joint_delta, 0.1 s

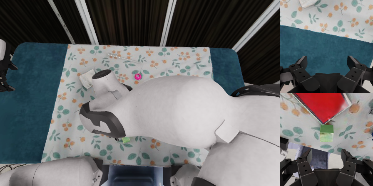R joints 44 11 9 -139 15 119 -30, 173 67 96, -49 -23 -84, 45 -89 -2, 62. L joints 15 -22 22 -144 10 123 61, 333 509 275, 0 0 -100, -97 -24 0, 85. Camera 88 7 851, 36 1 -93, 7 -100 2

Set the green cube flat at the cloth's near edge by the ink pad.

R503567502514494549507500
